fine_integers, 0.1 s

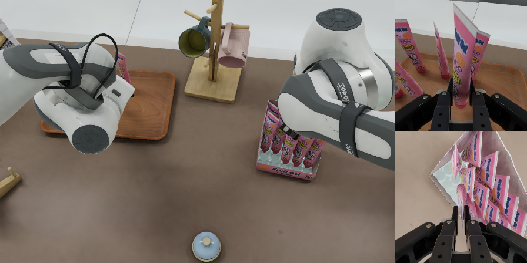R 511 -168 149, 4 -1 -100, 76 -65 4, 11. L 646 328 107, 85 20 -49, 24 -97 2, 24. Camera 2 2 851, 57 7 -82, 12 -99 -1
51069,-16840,14855,28287,12954,526,1112,64551,32834,10749,-26031,-3328,-15178,2407

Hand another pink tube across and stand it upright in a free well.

51297,-16741,16819,28292,12925,524,1125,62124,29489,12621,-26294,-2589,-15112,8
